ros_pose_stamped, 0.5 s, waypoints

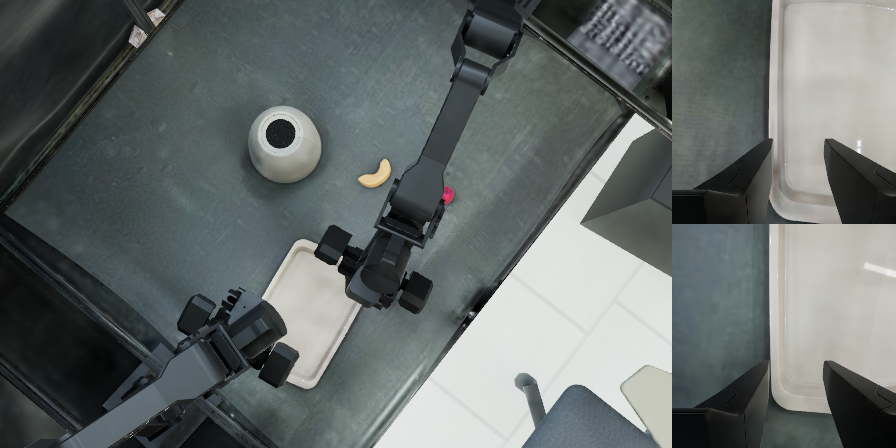R 41 -283 71, -1 26 -97, 99 15 3, 28. L 138 -127 72, 5 -61 -79, -99 -16 6, 26. Camera 133 -168 1410, -7 8 -99, 78 63 0
right_pose: {position: {x: 0.0409, y: -0.2832, z: 0.0714}, orientation: {x: -0.643, y: -0.755, z: -0.096, w: 0.086}}
right_gripper: {position: 0.0284}
left_pose: {position: {x: 0.1379, y: -0.1267, z: 0.0716}, orientation: {x: 0.726, y: -0.608, z: 0.226, w: 0.229}}
left_gripper: {position: 0.0264}

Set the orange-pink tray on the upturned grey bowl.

right_pose: {position: {x: 0.0287, y: -0.2865, z: 0.0205}, orientation: {x: -0.644, y: -0.754, z: -0.098, w: 0.087}}
right_gripper: {position: 0.0281}
left_pose: {position: {x: 0.1519, y: -0.1248, z: 0.0196}, orientation: {x: 0.729, y: -0.604, z: 0.227, w: 0.228}}
left_gripper: {position: 0.0262}
